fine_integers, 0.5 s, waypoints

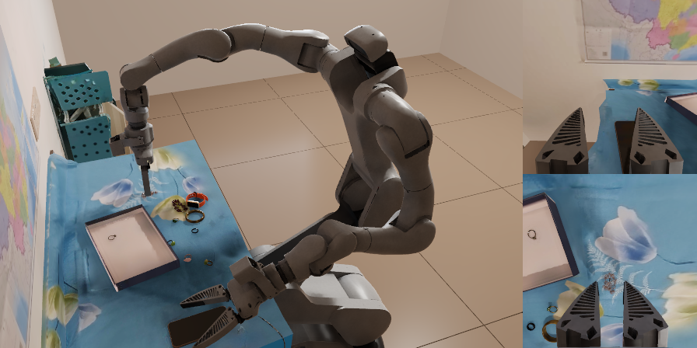R 431 -334 39, 0 0 -100, -9 -100 0, 58. L 424 336 95, 93 0 -38, 0 -100 0, 119. Base. Camera 525 1131 1060, -27 -78 -56, -94 33 0
43126,-33396,3907,31360,-1359,49,5789,42351,33599,9542,-26043,-55,-17514,11883,0,0,0

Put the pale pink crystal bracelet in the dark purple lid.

42990,-33340,1359,31377,-1366,17,6036,42361,33599,9553,-26046,-74,-17484,11884,-9,-1,2
